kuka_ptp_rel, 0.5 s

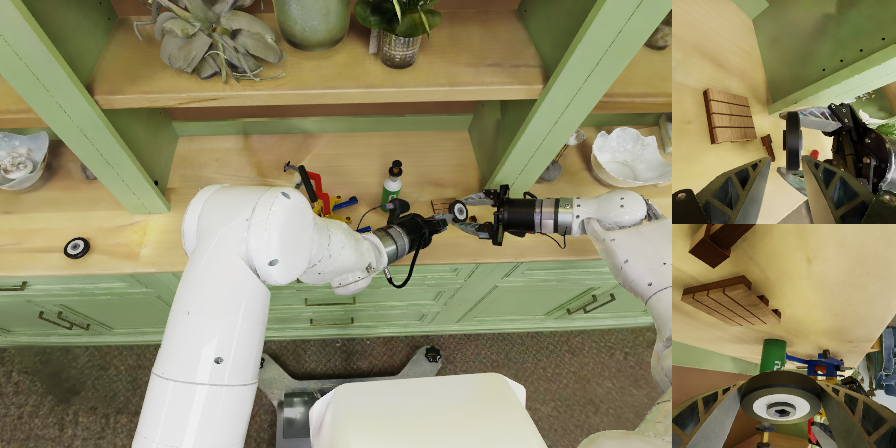R joints -45 -32 32 -53 -131 16 -69, 520 -256 84, 35 82 -45, -93 34 -9, 56. L joints -15 -102 70 -87 156 -20 -44, 496 -213 90, 49 -81 -33, -26 -50 83, 23. Camera 85 53 809, 50 -2 -87, -5 -100 0

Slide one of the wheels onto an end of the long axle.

R: GRIP(14.9)
L: PTP_REL {A1 2.02, A2 0.09, A3 -1.46, A4 3.00, A5 1.69, A6 0.38, A7 2.25}
L: GRIP(23.4)
